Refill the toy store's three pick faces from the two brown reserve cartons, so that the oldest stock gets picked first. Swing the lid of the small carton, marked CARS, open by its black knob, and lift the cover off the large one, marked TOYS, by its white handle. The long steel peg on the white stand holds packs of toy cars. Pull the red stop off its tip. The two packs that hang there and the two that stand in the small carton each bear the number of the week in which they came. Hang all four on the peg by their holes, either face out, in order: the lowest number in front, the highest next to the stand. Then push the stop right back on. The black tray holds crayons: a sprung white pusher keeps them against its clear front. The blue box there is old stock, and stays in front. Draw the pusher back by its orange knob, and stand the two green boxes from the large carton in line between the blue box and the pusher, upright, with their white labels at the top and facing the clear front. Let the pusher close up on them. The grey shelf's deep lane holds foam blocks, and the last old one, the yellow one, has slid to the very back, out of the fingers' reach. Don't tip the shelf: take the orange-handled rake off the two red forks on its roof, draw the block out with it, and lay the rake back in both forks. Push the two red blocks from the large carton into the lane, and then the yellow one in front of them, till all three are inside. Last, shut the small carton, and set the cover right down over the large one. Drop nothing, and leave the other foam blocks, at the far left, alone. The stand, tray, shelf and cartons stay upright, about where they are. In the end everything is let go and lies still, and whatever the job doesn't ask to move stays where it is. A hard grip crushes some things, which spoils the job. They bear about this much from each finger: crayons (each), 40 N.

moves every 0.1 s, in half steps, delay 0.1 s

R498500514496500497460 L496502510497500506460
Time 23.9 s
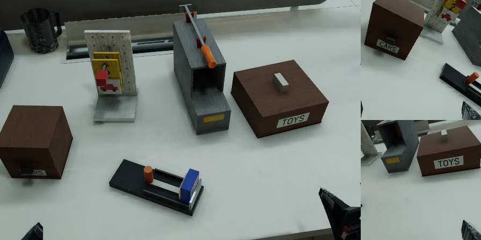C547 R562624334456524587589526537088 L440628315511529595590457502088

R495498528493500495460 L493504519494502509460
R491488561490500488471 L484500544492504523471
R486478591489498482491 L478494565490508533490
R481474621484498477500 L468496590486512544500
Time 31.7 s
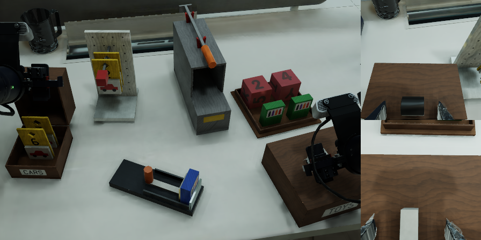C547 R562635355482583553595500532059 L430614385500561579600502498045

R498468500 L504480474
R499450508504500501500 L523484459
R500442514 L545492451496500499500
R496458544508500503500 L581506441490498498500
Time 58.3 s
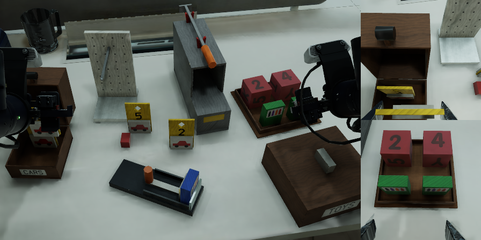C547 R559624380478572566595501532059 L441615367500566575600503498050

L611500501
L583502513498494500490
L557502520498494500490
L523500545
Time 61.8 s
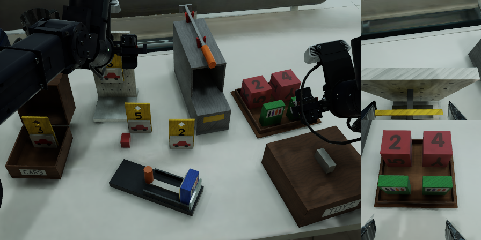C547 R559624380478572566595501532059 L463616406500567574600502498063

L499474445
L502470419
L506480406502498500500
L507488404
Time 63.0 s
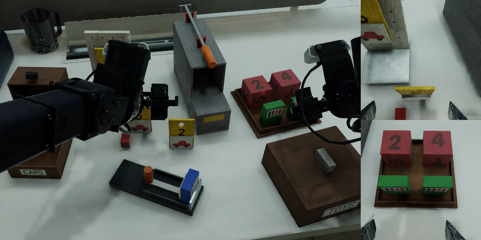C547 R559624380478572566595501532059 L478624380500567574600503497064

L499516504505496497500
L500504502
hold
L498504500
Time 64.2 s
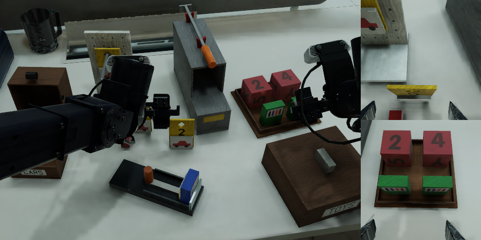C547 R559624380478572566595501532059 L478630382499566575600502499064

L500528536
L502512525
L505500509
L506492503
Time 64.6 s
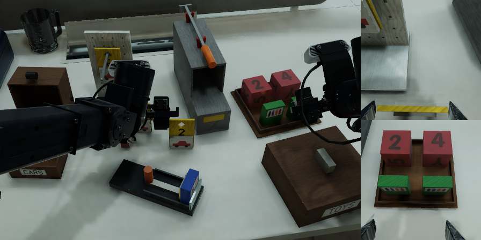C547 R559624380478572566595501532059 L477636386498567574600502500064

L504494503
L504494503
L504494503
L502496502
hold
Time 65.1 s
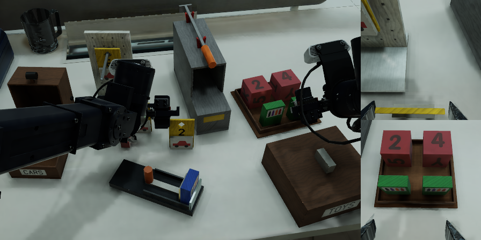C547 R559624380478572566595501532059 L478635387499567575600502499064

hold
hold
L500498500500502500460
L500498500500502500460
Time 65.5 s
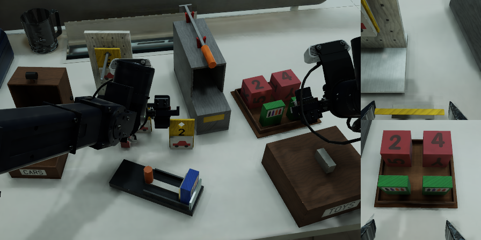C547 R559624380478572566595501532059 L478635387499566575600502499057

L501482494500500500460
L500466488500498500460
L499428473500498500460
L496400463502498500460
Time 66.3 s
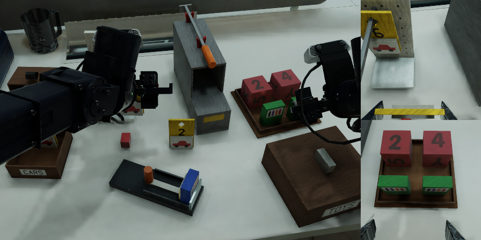C547 R559624380478572566595501532059 L474615380500565576600501499050

L439510501
L469506513
L496502510
L499504504
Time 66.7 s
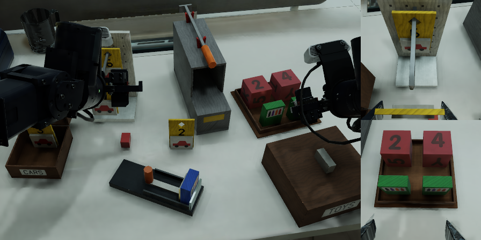C547 R559624380478572566595501532059 L463615380499566575600502499050

L500506500
L502506500
L500506500
L500506500
L500504500
hold
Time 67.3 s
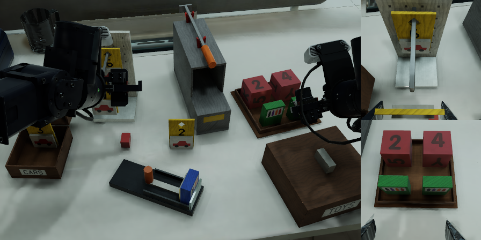C547 R559624380478572566595501532059 L463615381500566575600502499050

hold
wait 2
L501500508
L501500518
L500500524
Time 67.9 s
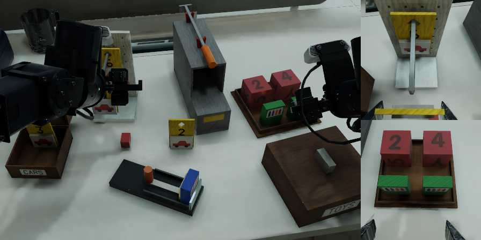C547 R559624380478572566595501532059 L463615382500567575600502499050

L500500524
L500498535
L500498547
L500500557
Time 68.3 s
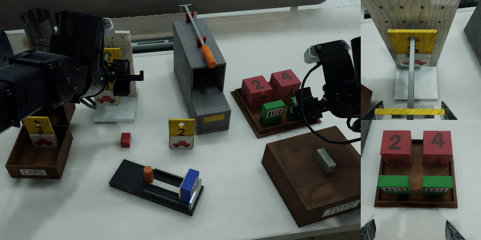C547 R559624380478572566595501532059 L463615388500566575600502499050

L500502559
L499502551
L501502543
L500502522
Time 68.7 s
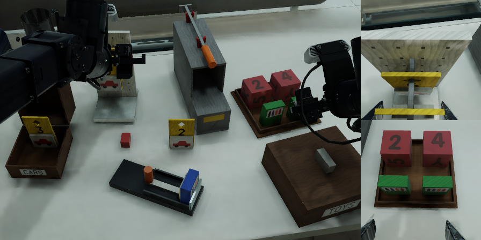C547 R559624380478572566595501532059 L463615400500567575600502499050

L499502506
hold
hold
hold
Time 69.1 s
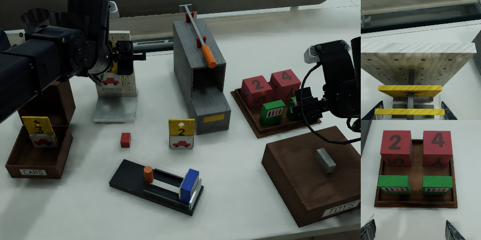C547 R559624380478572566595501532059 L463616401500567574600502499050

hold
L500500500500500500516
L500500500500500500516
L500490486500500500513
L499480471
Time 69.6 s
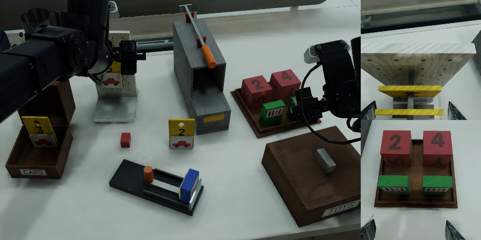C547 R559624380478572566595501532059 L463616401500567574600502499063

L500476433
L500476405
L484482404
L464488417
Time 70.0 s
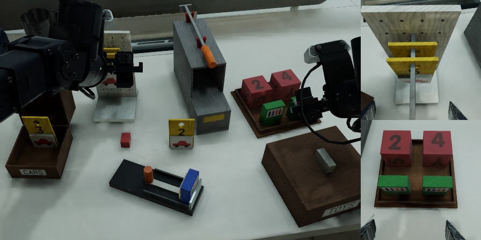C547 R559624380478572566595501532059 L463613388500568573600502497064

L422498436
L391504448504500501500
L376512454
L384518457504504503500
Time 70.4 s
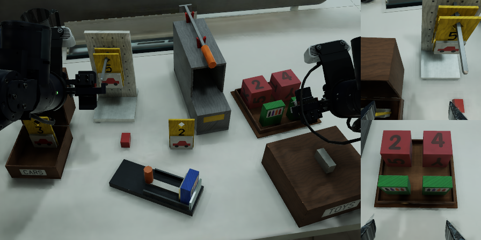C547 R559624380478572566595501532059 L446613375499567574600502500064

L420542470502506502500
L449564481502506502500
L483564491502506500500
L496550501
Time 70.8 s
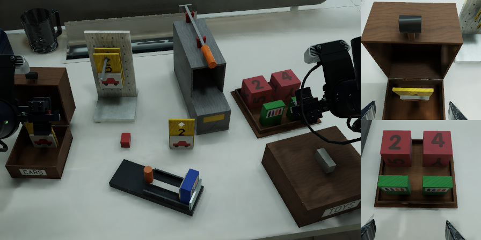C547 R559624380478572566595501532059 L431620369499567574600503499064

L503524505
L502508502
hold
hold
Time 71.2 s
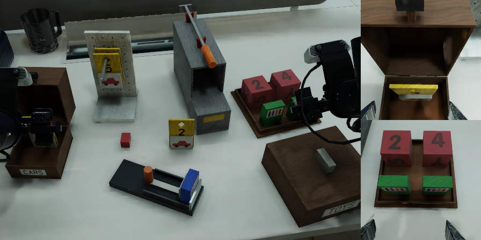C547 R559624380478572566595501532059 L430626369500566575600503498064

L502504498
hold
hold
hold
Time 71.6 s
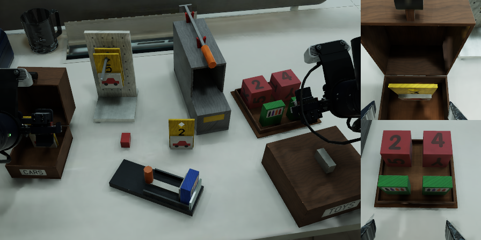C547 R559624380478572566595501532059 L430626369500566575600502498064

hold
L500512512
L499524526
L500530533
L500526535
L502512525
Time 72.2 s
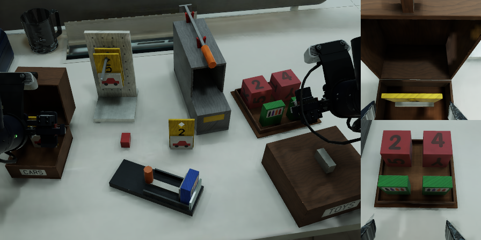C547 R559624380478572566595501532059 L430632373500567574600502497064

L500502510
L501494504
L499494504
L499496504
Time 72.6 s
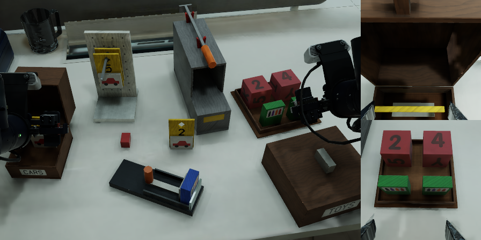C547 R559624380478572566595501532059 L430633374501567574600502497064

L499496504
hold
hold
hold
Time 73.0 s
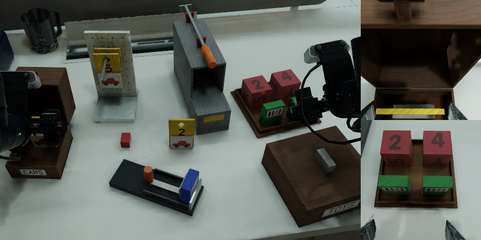C547 R559624380478572566595501532059 L430633375501566575600502497064

hold
L500500500500498500460
L500500500500498500460
L500486498500498500460
L500472498500498500460
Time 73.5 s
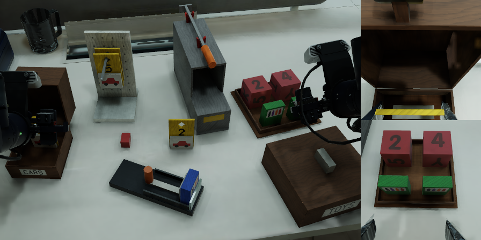C547 R559624380478572566595501532059 L431633375500566575600502498050

L501438494500498500460
L501408492502498500460
L518414491
L536436492498498500490
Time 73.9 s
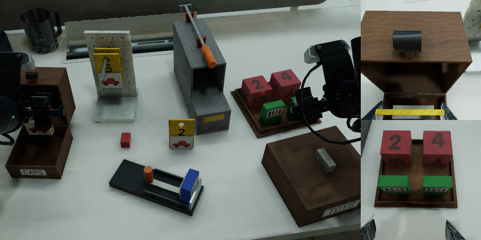C547 R559624380478572566595501532059 L431620375500565576600503498050

L572472492
L596490495498496498490
L612498499
L611498503
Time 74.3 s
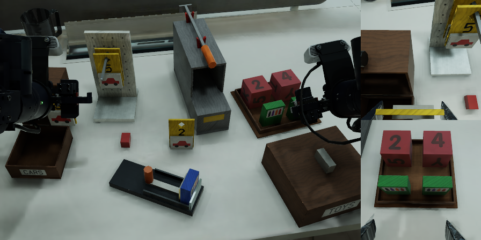C547 R559624380478572566595501532059 L447615374500566575600503497050

L583500514
L557500522
L521498530
L505498531500496500490
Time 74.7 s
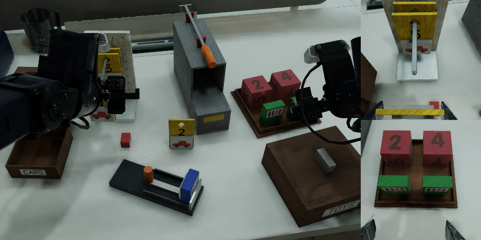C547 R559624380478572566595501532059 L463615378500566575600502498050

L497498520
L495500505
hold
hold
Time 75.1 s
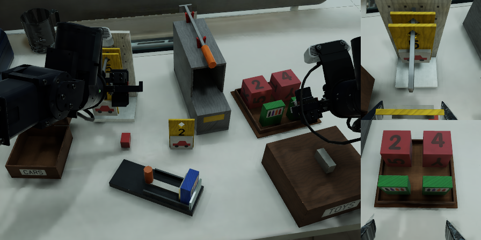C547 R559624380478572566595501532059 L463615381499566575600502499050

hold
L499498508
L500498514
L499498520
L498500522
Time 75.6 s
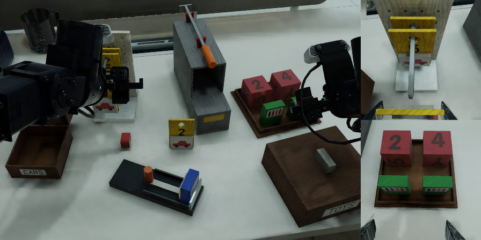C547 R559624380478572566595501532059 L463615383499566575600502499050

L499500528
L500500533
L501500543
L499500551
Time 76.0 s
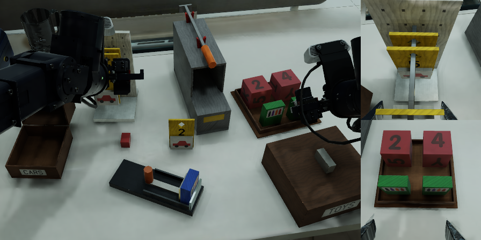C547 R559624380478572566595501532059 L463615389499566575600502500050

L498500544
L500502535
L501502516
L501502504
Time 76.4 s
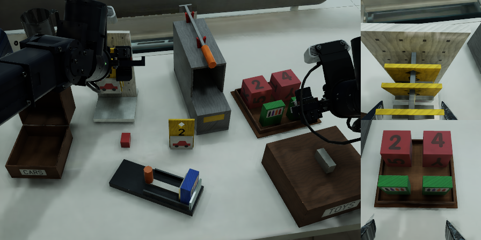C547 R559624380478572566595501532059 L463615397499566575600502500050

hold
hold
hold
L500500500500502500516
L500498500500502500516
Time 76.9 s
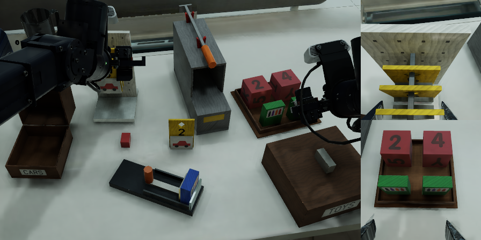C547 R559624380478572566595501532059 L463615397499566575600502500050

L500492490500500500513
L500484478
L499480447
L501478423
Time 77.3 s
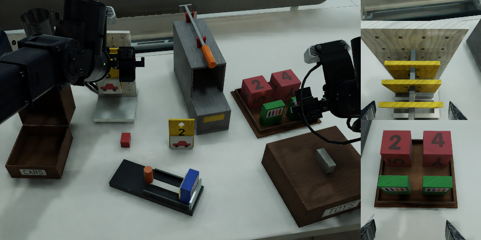C547 R559624380478572566595501532059 L463614394500567574600502499064

L515484424
L529490436
L568498449
L595502458
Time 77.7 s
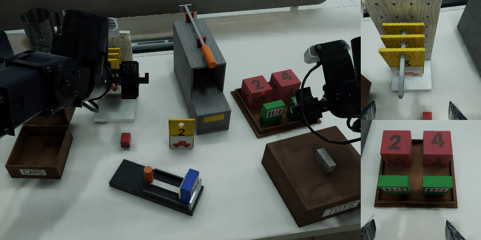C547 R559624380478572566595501532059 L468612381500566575600503498064

L615506459
L617510460498496498500
L599526467496494499500
L580538473498494500500
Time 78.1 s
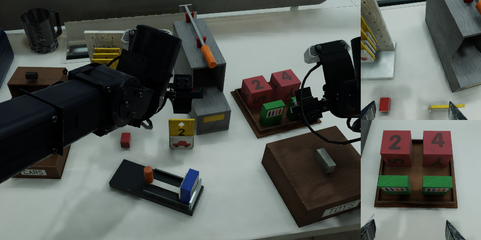C547 R559624380478572566595501532059 L491612373502566575600502496064

L546564484498492500500
L526580492500494500500
L508568499
L502548502
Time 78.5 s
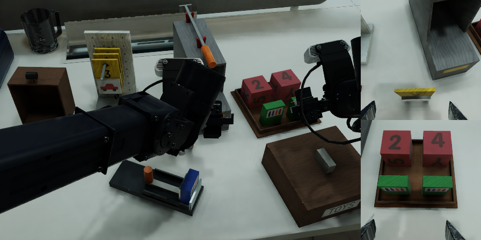C547 R559624380478572566595501532059 L500624370500567574600503497064

L499518504
L498506502
L496504499
L496504499
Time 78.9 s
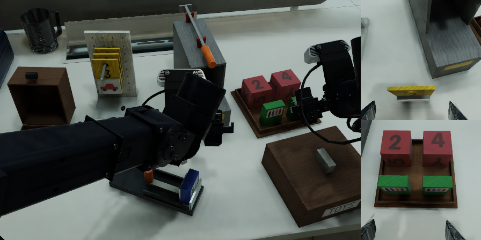C547 R559624380478572566595501532059 L501628370501567575600502497064

L496504497
L496504497
L496504497
hold
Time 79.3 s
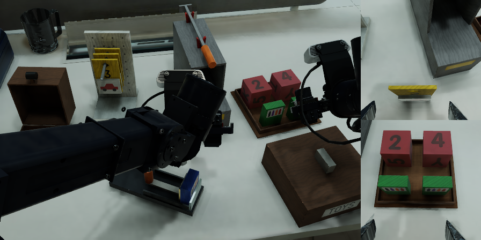C547 R559624380478572566595501532059 L500628370500567575600502498064

hold
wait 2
L500512512
L502524525
L502534533
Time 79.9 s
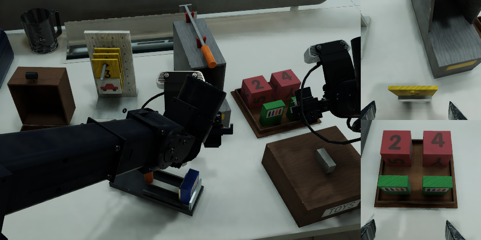C547 R559624380478572566595501532059 L500630371499567575600502499064

L502532533
L504516521
L507502509
L507496505
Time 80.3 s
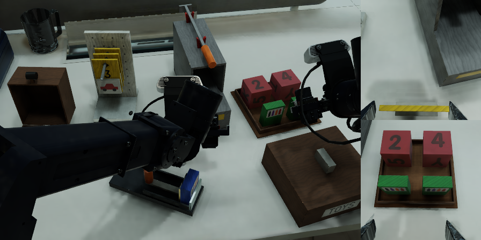C547 R559624380478572566595501532059 L499636375498567574600503500064

L506496503
L504498501
L504500501
hold
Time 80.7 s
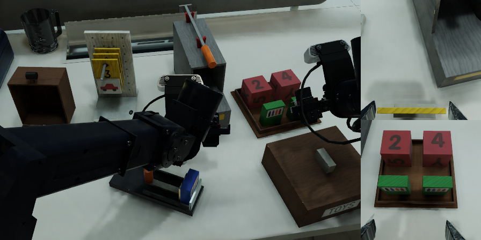C547 R559624380478572566595501532059 L500635376499567575600502500064

hold
hold
hold
L500500502500500500460
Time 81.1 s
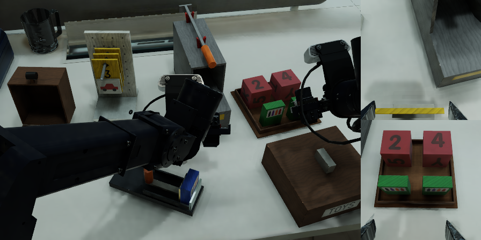C547 R559624380478572566595501532059 L500635376499567575600502499064

L500500500500500500460
L500500500500500500460
L500500500500500500460
L500500500500500500460
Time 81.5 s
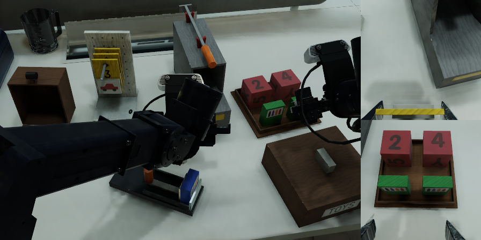C547 R559624380478572566595501532059 L500635376499567575600502499050

L500500500500500500460
L500484498
L498468498
L497430493
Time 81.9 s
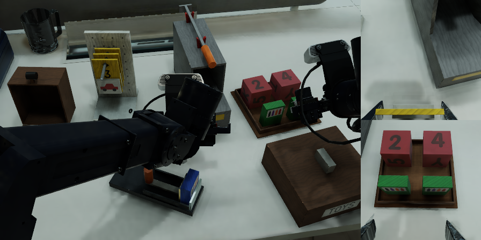C547 R559624380478572566595501532059 L500634376499567574600502499050

L495396491
L477400492
L459428491
L420470492
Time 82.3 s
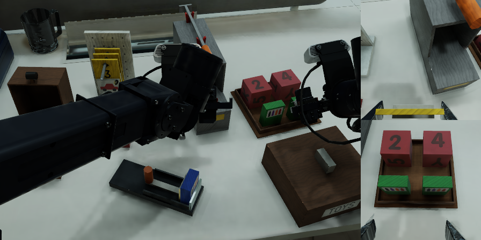C547 R559624380478572566595501532059 L498618375500566575600501499050

L389488497
L372496502
L369496504504500501490
L399494511
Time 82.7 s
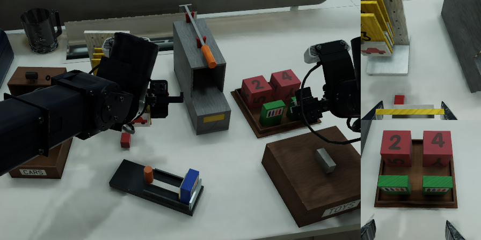C547 R559624380478572566595501532059 L476617375498568574600502501050

L426492517
L467492527
L486492532
L502494523
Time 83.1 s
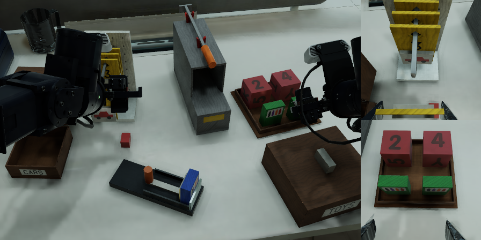C547 R559624380478572566595501532059 L463616379498567575600502501050

L501498508
hold
hold
hold
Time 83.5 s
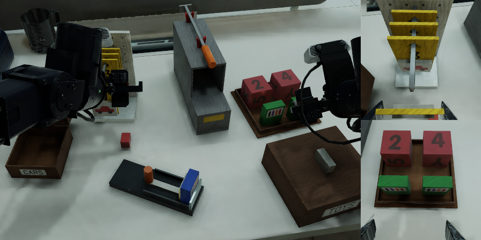C547 R559624380478572566595501532059 L463615381499566575600502500050

hold
L501498508500502502490
L500496514
L500498520
L500500522
L501500531
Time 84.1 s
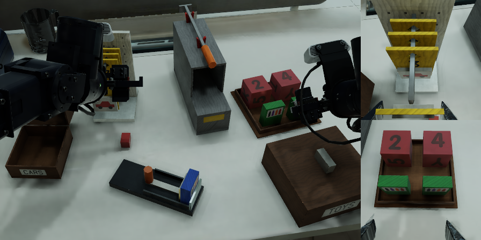C547 R559624380478572566595501532059 L463615384499566575600502499050

L499500538
L499500538
L500502535
L500502520
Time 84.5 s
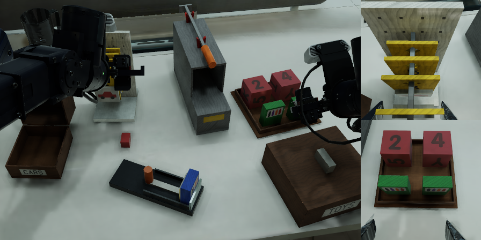C547 R559624380478572566595501532059 L463615391499566575600502499050

L499502506
hold
hold
hold
L500500500502500500516
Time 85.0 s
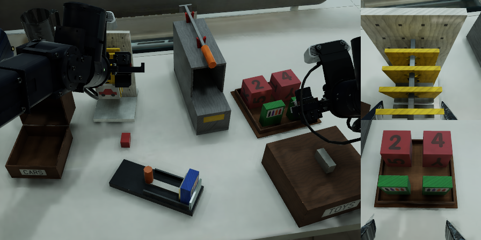C547 R559624380478572566595501532059 L463615393499567575600502499050

L500498500502500500516
L500498500500500500513
hold
hold
